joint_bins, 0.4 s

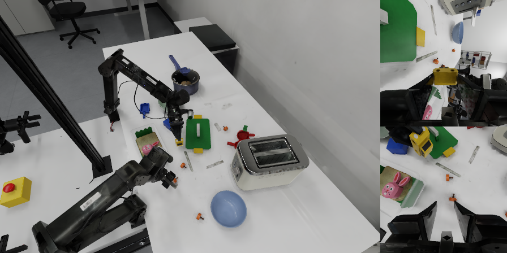R joints 26 40 37 -56 -2 -2, 167 -215 70, 43 27 -86, 48 -88 -3, 38. L joints -41 106 73 -14 49 -49, 266 -94 101, -15 -86 -48, -9 -47 88, 54. Camera 123 -568 798, 24 58 -78, 92 -39 0

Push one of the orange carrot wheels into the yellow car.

134 121 120 127 141 149 111 128 128 128 128 128 128 40
